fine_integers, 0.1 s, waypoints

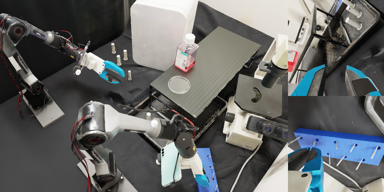R 232 -540 62, 16 -41 -90, 74 65 -17, 2. L 314 18 135, 33 -88 -35, -53 13 -84, 30. Camera -108 -562 904, 44 44 -79, 71 -71 0
23243,-54032,6235,11010,25544,-4615,170,31409,1827,13487,10134,-23229,17620,2984

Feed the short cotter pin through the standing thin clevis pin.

23385,-54063,9390,11012,25442,-4547,0,31364,1827,13391,10170,-23195,17640,3064
